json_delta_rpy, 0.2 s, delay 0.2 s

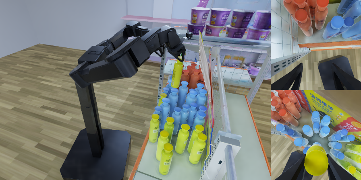R 643 -115 419, 48 22 -85, 39 -92 -1, 38. L 560 238 300, 46 -14 -88, -29 -96 0, 54. Base. Camera 501 -960 770, -10 82 -56, 99 12 0

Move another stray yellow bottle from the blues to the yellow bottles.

{"right": {"position": {"x": -4.7, "y": -30.8, "z": 1.1}, "rotation": {"roll": 0.4, "pitch": 0.3, "yaw": -3.3}, "grip": 0.00}, "left": {"grip": 0.56}}
